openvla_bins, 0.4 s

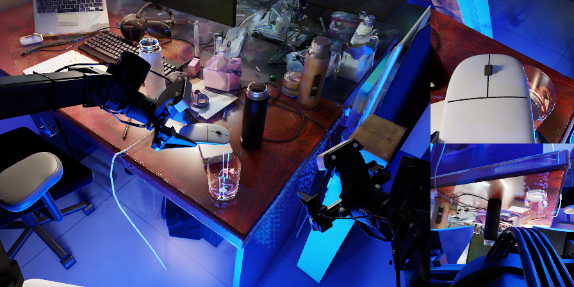R 201 79 595, -38 -18 91, -86 42 -28, 88. L -50 -23 693, 84 39 38, -4 74 -67, 58. Camera 631, 0 -71 -71

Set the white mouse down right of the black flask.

111 121 133 104 97 73 255 195 154 111 133 178 183 133
